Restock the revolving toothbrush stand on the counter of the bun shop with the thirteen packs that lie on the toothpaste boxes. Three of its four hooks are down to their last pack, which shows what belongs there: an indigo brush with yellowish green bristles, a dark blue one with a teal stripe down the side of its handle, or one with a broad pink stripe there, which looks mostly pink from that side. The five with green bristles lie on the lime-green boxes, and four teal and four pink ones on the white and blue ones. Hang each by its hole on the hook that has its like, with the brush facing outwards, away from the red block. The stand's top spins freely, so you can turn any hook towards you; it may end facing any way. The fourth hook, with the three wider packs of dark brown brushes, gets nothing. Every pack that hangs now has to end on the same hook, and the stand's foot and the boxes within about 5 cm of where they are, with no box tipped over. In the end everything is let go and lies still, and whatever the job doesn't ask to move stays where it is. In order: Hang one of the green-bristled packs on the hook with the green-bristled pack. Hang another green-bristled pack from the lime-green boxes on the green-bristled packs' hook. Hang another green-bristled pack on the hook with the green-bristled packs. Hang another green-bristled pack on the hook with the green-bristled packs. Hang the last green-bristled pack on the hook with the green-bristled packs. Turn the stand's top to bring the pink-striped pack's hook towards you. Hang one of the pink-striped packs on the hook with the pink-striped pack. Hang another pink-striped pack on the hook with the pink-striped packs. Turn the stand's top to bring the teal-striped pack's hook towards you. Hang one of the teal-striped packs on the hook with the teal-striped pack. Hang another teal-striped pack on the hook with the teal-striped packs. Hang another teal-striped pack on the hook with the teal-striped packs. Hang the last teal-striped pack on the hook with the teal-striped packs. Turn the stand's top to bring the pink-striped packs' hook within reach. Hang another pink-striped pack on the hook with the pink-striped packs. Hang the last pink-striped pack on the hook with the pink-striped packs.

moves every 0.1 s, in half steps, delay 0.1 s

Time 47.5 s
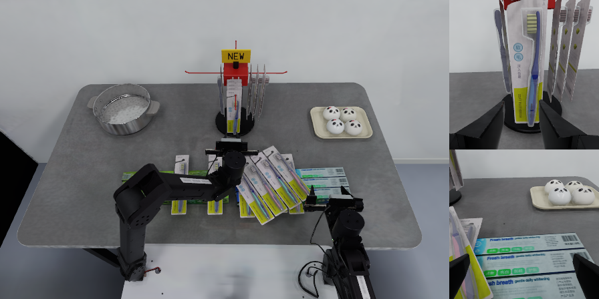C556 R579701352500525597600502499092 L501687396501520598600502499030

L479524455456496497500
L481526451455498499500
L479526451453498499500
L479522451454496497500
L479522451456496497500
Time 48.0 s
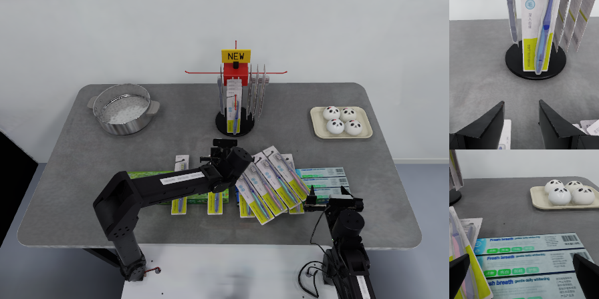C556 R579701352500525597600502499092 L497694386500554584600502499030

L477520450458496498500
L478518452458496498500
L478516452456496497500
L478516452456496497500
L478516452458496498500
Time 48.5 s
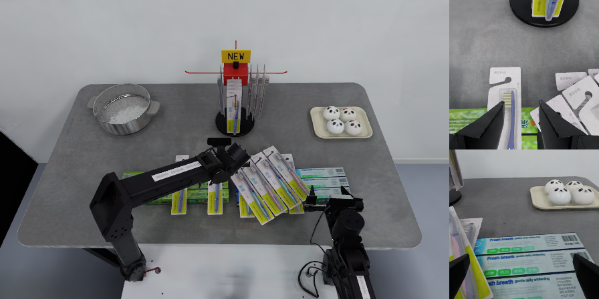C556 R579701352500525597600502499092 L492700374499580560600501501030

L482516458463496500500
L487512469473496502500
L489512478480498501500
L492514488487498499500
L493512495492498499500
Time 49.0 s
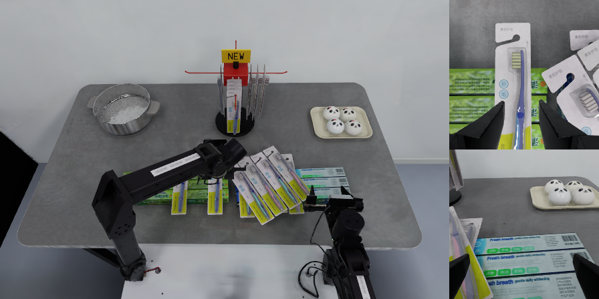C556 R579701352500525597600502499092 L489704366498592538600501502030

L495512496494498500500
L494510498494498500500
L495512496493498501500
L493512495493498501500
L494504498
